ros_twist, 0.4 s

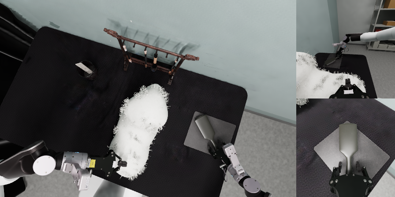R 522 -424 29, 42 45 -79, 74 -67 0, 48. L 354 -22 297, 15 -89 -42, -99 -17 0, 0. Camera 570 -37 972, 6 2 -100, 35 -94 0

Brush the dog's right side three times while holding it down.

right_twist: {linear: {x: 0.005, y: 0.006, z: -0.007}, angular: {x: 0.00, y: 0.00, z: -0.02}}
right_gripper: {position: 0.023}
left_twist: {linear: {x: 0.001, y: 0.000, z: -0.047}, angular: {x: 0.00, y: 0.00, z: 0.00}}
left_gripper: {position: 0.000}
